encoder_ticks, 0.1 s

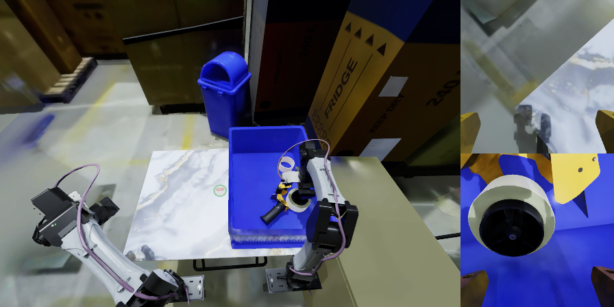R joints -13 102 90 -73 10 -97, 335 -338 145, 5 -20 -98, 99 -11 7, 86. L joints 51 75 90 -74 2 3, 191 456 285, 35 38 -86, 74 -68 0, 94. Camera -47 16 889, 62 -4 -78, -7 -100 -1
1905,3213,3075,1223,2165,950,86,2630,2899,3068,1208,2069,2081,94

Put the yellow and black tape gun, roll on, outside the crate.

1905,3210,3080,1156,2162,950,86,2630,2899,3068,1208,2069,2081,94
